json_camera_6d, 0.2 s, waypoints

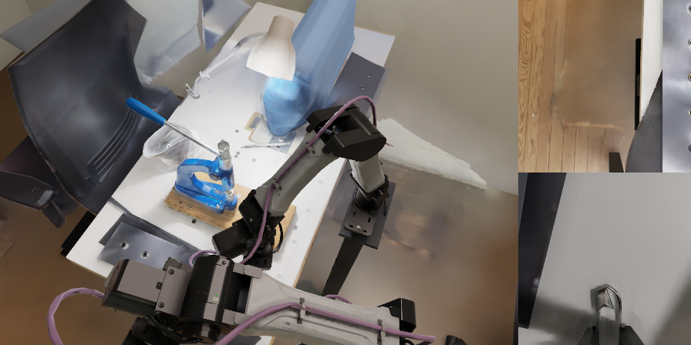R -1 221 1013, 0 55 83, 9 -83 55, 8. L -162 222 638, -45 34 82, 37 -77 52, 90. Camera 977, 0 -55 -83
{"right": {"position": [-0.001, 0.221, 1.013], "rotation": [-0.996, -0.073, 0.052, 0.089, -0.829, 0.552], "gripper": 0.008}, "left": {"position": [-0.162, 0.222, 0.638], "rotation": [-0.813, -0.536, -0.227, 0.365, -0.773, 0.518], "gripper": 0.090}}

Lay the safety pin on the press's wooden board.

{"right": {"position": [0.015, 0.196, 0.998], "rotation": [-0.998, 0.036, 0.053, -0.003, -0.849, 0.528], "gripper": 0.004}, "left": {"position": [-0.162, 0.222, 0.638], "rotation": [-0.813, -0.536, -0.227, 0.365, -0.773, 0.518], "gripper": 0.090}}
